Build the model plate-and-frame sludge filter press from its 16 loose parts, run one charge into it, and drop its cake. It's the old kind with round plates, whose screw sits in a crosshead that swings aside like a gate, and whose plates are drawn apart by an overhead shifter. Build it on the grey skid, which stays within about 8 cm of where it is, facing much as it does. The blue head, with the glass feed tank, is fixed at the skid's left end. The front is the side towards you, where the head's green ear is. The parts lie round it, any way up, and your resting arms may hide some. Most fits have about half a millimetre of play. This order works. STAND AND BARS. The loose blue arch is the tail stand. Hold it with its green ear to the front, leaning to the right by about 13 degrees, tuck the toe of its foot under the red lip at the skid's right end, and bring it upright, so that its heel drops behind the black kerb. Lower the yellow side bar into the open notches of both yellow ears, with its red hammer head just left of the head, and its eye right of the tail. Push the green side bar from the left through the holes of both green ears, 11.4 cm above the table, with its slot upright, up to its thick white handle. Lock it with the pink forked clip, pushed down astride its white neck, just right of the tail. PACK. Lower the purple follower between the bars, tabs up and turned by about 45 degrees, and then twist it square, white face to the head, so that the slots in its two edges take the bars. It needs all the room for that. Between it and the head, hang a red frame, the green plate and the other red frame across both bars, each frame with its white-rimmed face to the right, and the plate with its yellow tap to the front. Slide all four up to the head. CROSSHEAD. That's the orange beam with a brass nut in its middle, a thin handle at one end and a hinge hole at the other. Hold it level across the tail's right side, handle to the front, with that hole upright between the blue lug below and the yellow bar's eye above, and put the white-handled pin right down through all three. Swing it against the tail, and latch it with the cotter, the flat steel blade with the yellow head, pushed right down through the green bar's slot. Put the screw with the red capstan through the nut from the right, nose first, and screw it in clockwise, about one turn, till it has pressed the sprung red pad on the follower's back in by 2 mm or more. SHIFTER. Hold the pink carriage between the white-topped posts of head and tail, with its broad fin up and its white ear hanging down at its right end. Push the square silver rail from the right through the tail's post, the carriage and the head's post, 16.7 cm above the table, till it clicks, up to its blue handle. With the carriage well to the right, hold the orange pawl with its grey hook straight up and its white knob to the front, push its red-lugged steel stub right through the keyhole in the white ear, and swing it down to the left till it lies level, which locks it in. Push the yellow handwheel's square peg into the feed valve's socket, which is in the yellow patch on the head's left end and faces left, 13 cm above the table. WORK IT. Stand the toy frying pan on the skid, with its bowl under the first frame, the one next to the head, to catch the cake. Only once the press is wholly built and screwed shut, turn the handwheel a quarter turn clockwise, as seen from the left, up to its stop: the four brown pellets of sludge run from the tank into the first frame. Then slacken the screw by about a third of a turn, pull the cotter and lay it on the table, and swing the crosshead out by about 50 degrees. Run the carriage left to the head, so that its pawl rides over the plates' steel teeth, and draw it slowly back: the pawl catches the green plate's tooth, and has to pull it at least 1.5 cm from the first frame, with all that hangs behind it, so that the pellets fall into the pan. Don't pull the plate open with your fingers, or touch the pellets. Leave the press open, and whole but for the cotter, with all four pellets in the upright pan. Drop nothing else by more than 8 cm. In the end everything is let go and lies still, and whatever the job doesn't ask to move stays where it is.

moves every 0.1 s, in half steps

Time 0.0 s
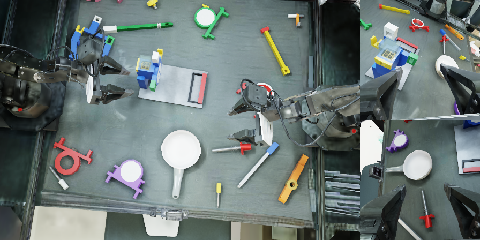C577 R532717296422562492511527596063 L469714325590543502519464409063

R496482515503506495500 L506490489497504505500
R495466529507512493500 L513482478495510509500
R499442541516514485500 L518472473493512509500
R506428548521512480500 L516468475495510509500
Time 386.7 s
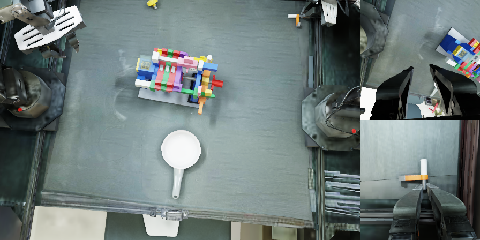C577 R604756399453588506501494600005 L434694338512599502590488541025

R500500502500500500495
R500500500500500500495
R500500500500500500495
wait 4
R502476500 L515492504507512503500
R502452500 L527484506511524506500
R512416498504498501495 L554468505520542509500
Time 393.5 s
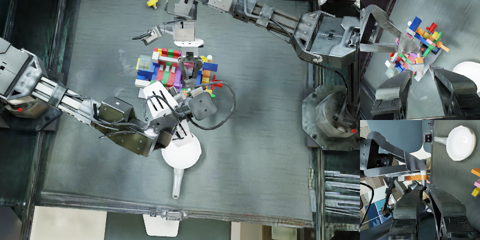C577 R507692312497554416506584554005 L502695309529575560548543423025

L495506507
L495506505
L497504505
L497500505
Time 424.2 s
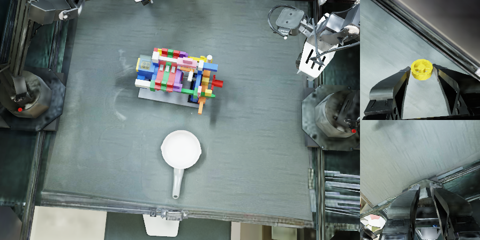C577 R575694330489599505549501587015 L474744412476592531580500560036

L439386451491472473490
L451396413488464463490
L463410387485458458490
L469426371479456457490
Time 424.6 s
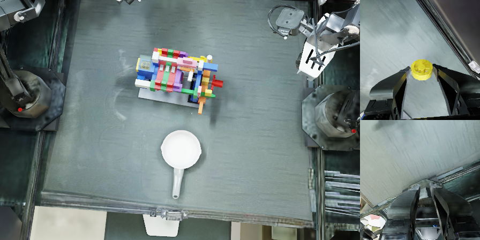C577 R575694330489599505549501587015 L466728401488597522566491575036

L469440363477456457490
L470452357473456460490
L473462350471456460490
L477480346470460464490
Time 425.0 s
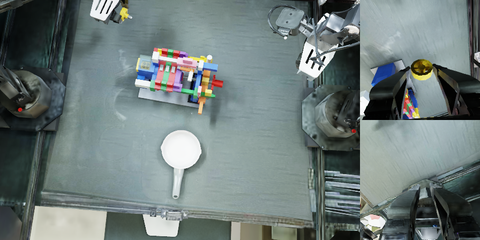C577 R575694330489599505549501587015 L460717375513599506534490593036

L476494344468462469490
L485524363474476480490
L493546382482486489490
L507558408489494498490
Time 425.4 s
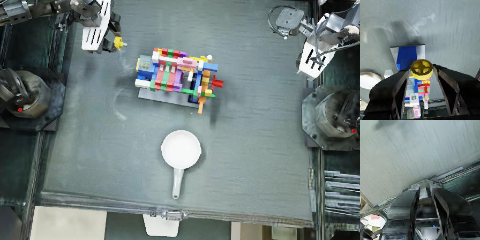C577 R575694330489599505549501587015 L458719353525597498518498598036

L514560425
L520550452
L523544468
L513534482
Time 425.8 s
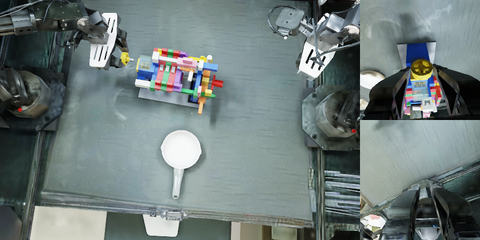C577 R575694330489599505549501587015 L462724346527596497518498598036

L504524487
L498520490
L498518490
L497516492
L497516492
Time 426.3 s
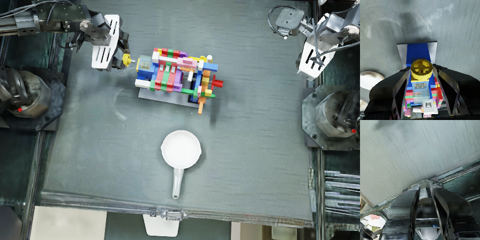C577 R575694330489599505549501587015 L463726346526597497518499598036

L496514490
L497510494
L497504496
hold
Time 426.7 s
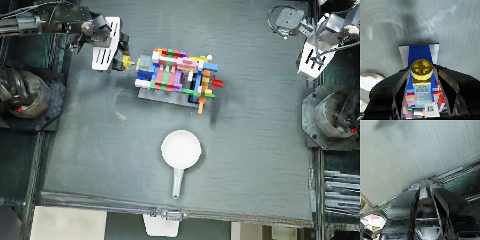C577 R575694330489599505549501587015 L463727345525597496518500598036

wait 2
L501500496
L501500494
L503500493
L504498497
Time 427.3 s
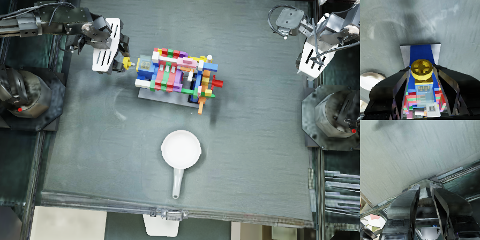C577 R575694330489599505549501587015 L463727344524597495518500598036

L506498499
L506498501
L508498501
L511496502
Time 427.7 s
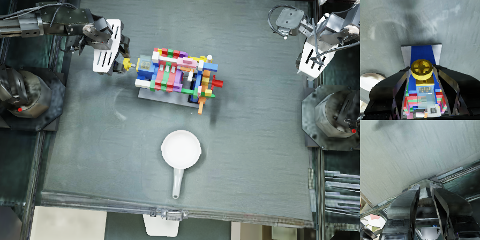C577 R575694330489599505549501587015 L463728343524597495518501598036

L512494502
L514492502
L515492504
L515490504
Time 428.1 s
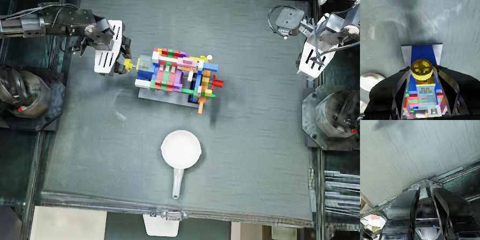C577 R575694330489599505549501587015 L464728343523597495518501598036

L517490503
L517490503
L516490501
L518488501
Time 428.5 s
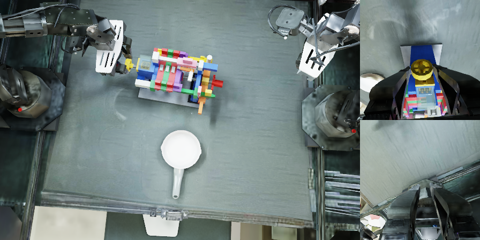C577 R575694330489599505549501587015 L464729343522597495518501598036

L520488501
L500500500500500500490
hold
hold
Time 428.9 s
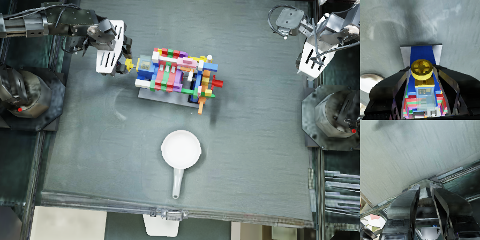C577 R575694330489599505549501587015 L464729343522598495517501598036

hold
hold
hold
L492498501
L484498503
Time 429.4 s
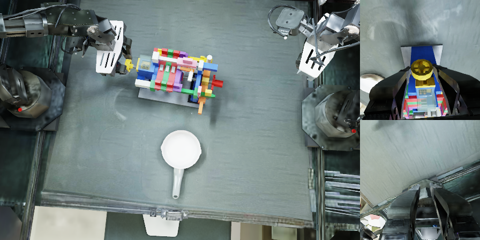C577 R575694330489599505549501587015 L464729343522597495517501598036

L483494505
L487488510
L488484512502502498490
L488484514
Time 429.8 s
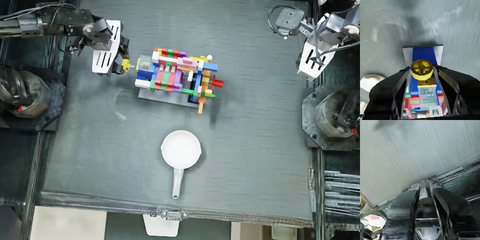C577 R575694330489599505549501587016 L462728343522597494519501598036

L496490511
L502494510
L505496507
L509494507
L509496507
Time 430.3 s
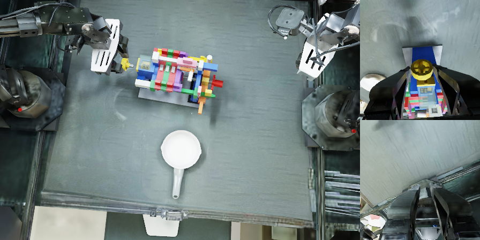C577 R575694330489599505549501587016 L462727343522597494519501598036

L507496507
L505496507
L507494507
L507494507
L505494507
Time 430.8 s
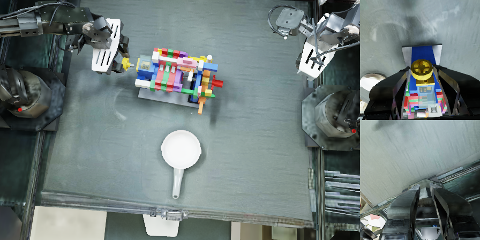C577 R575694330489599505549501587016 L462727344523597494519501598036

L503496506
L501498504
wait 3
L501500504
L503500506500498502490
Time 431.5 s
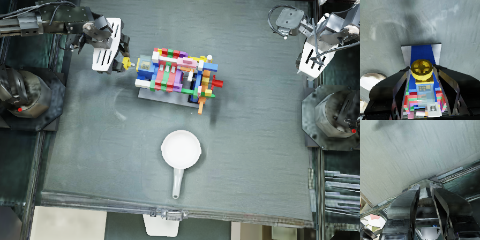C577 R575694330489599505549501587016 L463727344523597495519501598036

L505500505
L505502503
L502502500
L504500499
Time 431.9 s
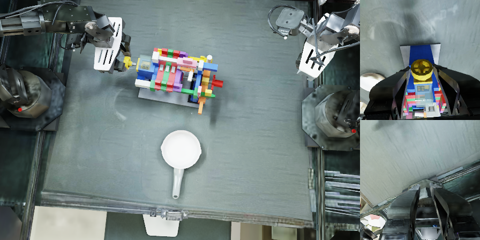C577 R575694330489599505549501587016 L463727344522597495518501598036

L506500499
L506500499
L506500497
L508500497
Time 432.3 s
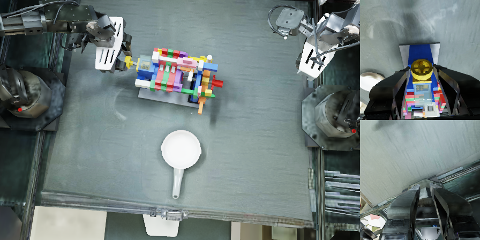C577 R575694330489599505549501587016 L464727345522597495517501598036

L510500496
L509500494
L509500494
L511498494
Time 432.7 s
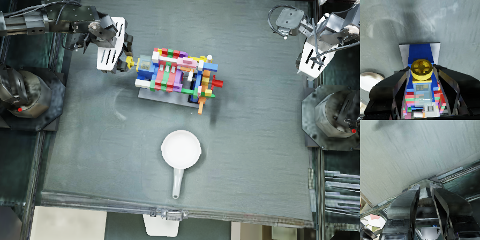C577 R575694330489599505549501587016 L465727344521598495518501598036

L512498496
L512496496
L513498496
L515496495
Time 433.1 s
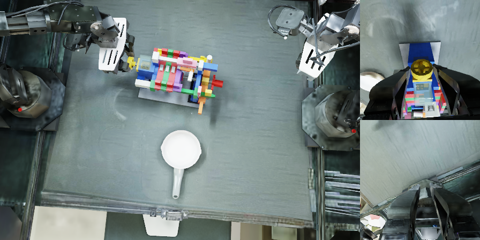C577 R575694330489599505549501587016 L466727344521598495518502598036

L513496496
L512496498
L512496498
L512496498
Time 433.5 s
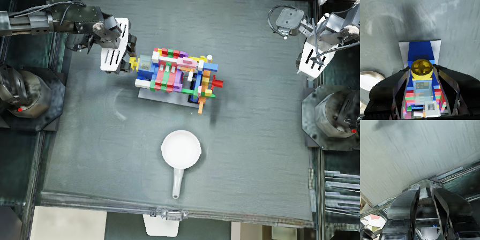C577 R575694330489599505549501587016 L467727344521598495518502598036

L512496498
L500500500500500500490
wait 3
L501498496500500498490
L499498494501502496490
L499498492495502497490
